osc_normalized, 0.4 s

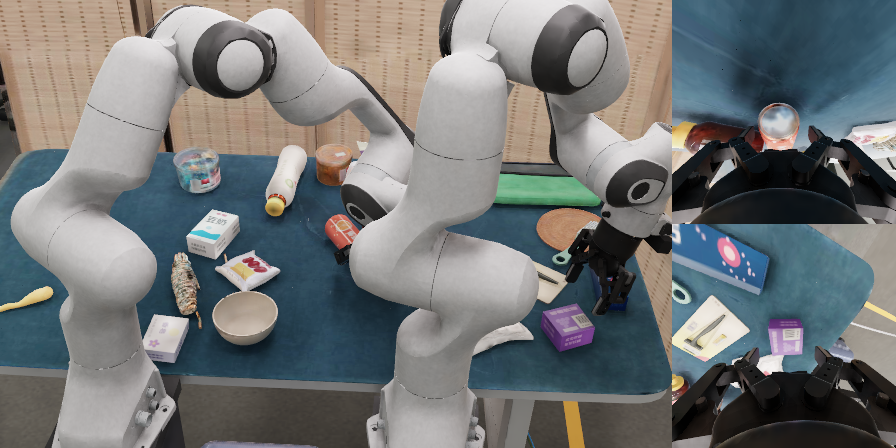R 273 -518 93, -13 28 -95, -92 -40 1, 85. L 415 -110 36, 53 39 -76, -58 82 1, 85. Camera -871 -207 1088, 79 9 -61, 11 -99 0

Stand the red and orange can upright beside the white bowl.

[0.000, 0.000, 0.000, 0.000, 0.000, 0.000, -1.00, -0.002, -0.002, 0.001, 0.000, 0.000, 0.000, -1.00]
